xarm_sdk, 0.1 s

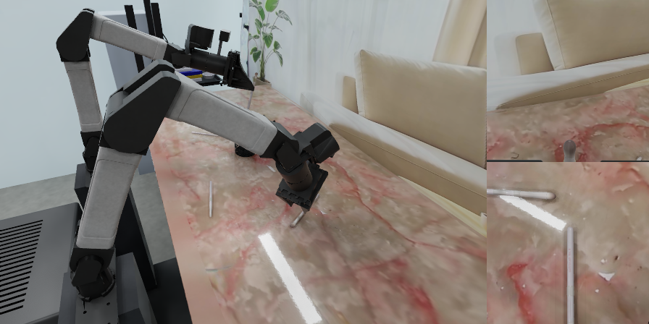R 468 -216 48, 52 31 -80, 49 -87 -1, 37. L 498 146 232, 88 -41 -23, -40 -91 10, 6. Camera 142 -631 530, 32 76 -56, 92 -39 0
right.set_servo_cartesian([467.9, -215.6, 48.0, -179.0, -36.9, 28.9])
right.set_gripper_position(422)
left.set_servo_cartesian([497.7, 146.3, 231.5, 156.0, -75.4, -0.1])
left.set_gripper_position(64)

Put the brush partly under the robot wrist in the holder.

right.set_servo_cartesian([475.9, -212.9, 27.3, -179.1, -36.9, 28.9])
right.set_gripper_position(437)
left.set_servo_cartesian([497.1, 144.3, 196.2, 155.9, -74.6, -0.2])
left.set_gripper_position(0)
